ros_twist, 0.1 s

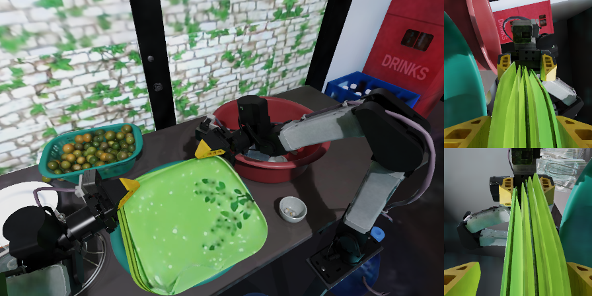R 284 -27 250, -14 99 -4, 19 -2 -98, 64. L 282 128 235, 21 -98 5, -18 1 98, 47. Camera -87 117 651, 65 -36 -67, -48 -88 0

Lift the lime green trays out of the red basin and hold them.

right_twist: {linear: {x: 0.128, y: -0.063, z: 0.027}, angular: {x: 0.09, y: -0.01, z: -0.28}}
right_gripper: {position: 0.064}
left_twist: {linear: {x: 0.000, y: 0.000, z: 0.000}, angular: {x: 0.00, y: 0.00, z: 0.00}}
left_gripper: {position: 0.002}
